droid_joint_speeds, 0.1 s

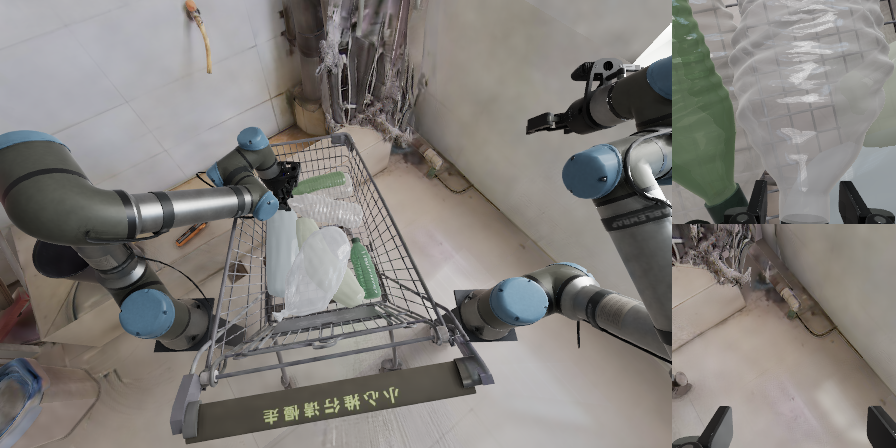R joints -74 -54 -112 -78 82 16, 372 -544 842, 49 -1 -87, -3 -100 0, 87. L joints 42 -76 118 -136 -102 48, 399 150 485, -12 -20 -97, -99 12 10, 51. Camera -149 -21 1429, 44 0 -90, -3 -100 -2

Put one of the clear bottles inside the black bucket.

[0.00, 0.00, 0.00, 0.00, 0.00, 0.00, 0.00, 0.00, -0.11, 0.02, 0.10, 0.09, -0.12, 0.88]
